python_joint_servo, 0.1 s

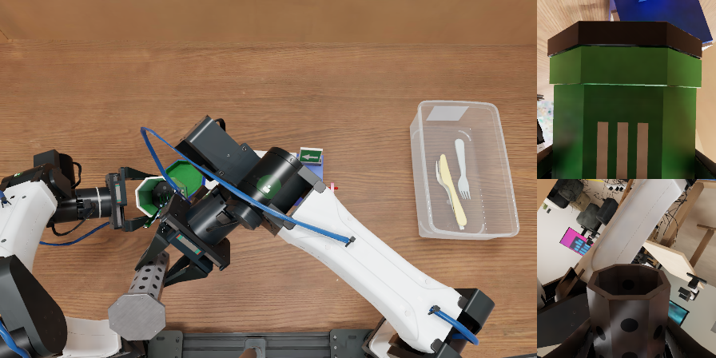R joints 51 95 103 -68 -65 88, 115 122 355, -57 74 -36, -53 -66 -53, 37. L joints 20 92 58 -63 64 -59, 283 191 152, 23 -87 -44, 94 9 33, 72. Camera 53 -32 861, 35 1 -94, -1 -100 -1
right.servo_j([0.891, 1.666, 1.800, -1.182, -1.142, 1.529])
right.gripper.move(0.037)
left.servo_j([0.351, 1.602, 1.009, -1.103, 1.110, -1.022])
left.gripper.move(0.072)

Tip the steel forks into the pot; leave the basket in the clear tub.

right.servo_j([0.806, 1.559, 1.719, -1.240, -1.052, 1.413])
right.gripper.move(0.000)
left.servo_j([0.310, 1.779, 1.174, -1.153, 1.101, -1.097])
left.gripper.move(0.031)
